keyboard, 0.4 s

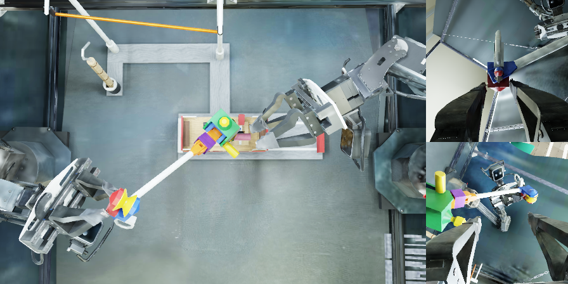R 61 521 55, -83 23 -50, 3 -89 -45, 57. L -154 475 -44, 91 -42 -1, 28 58 76, 25. Camera 857, -2 100 8, 100 2 0

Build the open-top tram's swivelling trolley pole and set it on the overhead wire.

R> d6 r4 w37 i29 q3 j8 L> a1 f1 x25
